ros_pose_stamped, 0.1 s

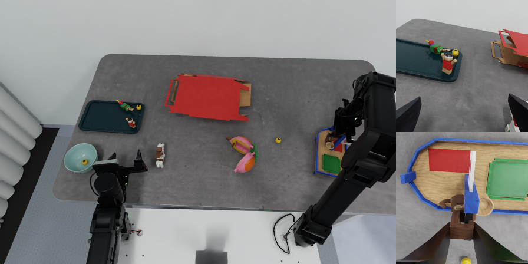R 339 -445 132, 3 -1 -100, -98 21 -3, 21. L 239 304 109, 97 1 -24, 6 -98 18, 88. Camera -137 34 872, 53 2 -85, 3 -100 -1
right_pose: {position: {x: 0.3389, y: -0.4451, z: 0.1320}, orientation: {x: -0.626, y: 0.779, z: -0.014, w: 0.008}}
right_gripper: {position: 0.0212}
left_pose: {position: {x: 0.2391, y: 0.3036, z: 0.1093}, orientation: {x: 0.783, y: 0.079, z: 0.615, w: 0.055}}
left_gripper: {position: 0.0878}

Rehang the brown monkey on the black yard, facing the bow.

right_pose: {position: {x: 0.3411, y: -0.4339, z: 0.1301}, orientation: {x: -0.623, y: 0.782, z: -0.007, w: 0.001}}
right_gripper: {position: 0.0096}
left_pose: {position: {x: 0.2391, y: 0.3036, z: 0.1092}, orientation: {x: 0.783, y: 0.079, z: 0.615, w: 0.055}}
